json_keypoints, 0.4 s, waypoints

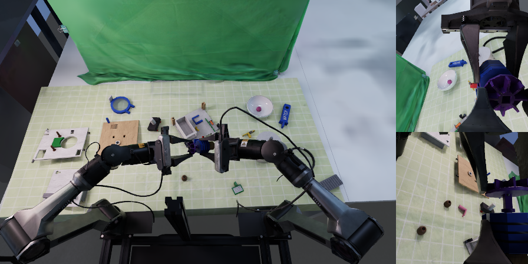R 178 -30 284, 28 83 -48, 83 4 56, 40. L 165 22 298, 29 -89 -34, -82 -5 -57, 40. Camera -136 -10 934, 49 0 -87, 1 -100 0
{"right": {"points": [143.5, -129.5, 341.7, 153.0, -31.4, 266.9, 202.4, -28.9, 300.4]}, "left": {"points": [129.9, 129.0, 338.4, 140.5, 20.3, 280.3, 189.5, 23.2, 314.8]}}

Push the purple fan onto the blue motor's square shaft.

{"right": {"points": [143.4, -129.4, 341.6, 157.7, -31.0, 270.2, 197.2, -28.9, 297.1]}, "left": {"points": [132.5, 123.0, 337.1, 147.6, 14.8, 281.8, 187.5, 17.0, 309.9]}}
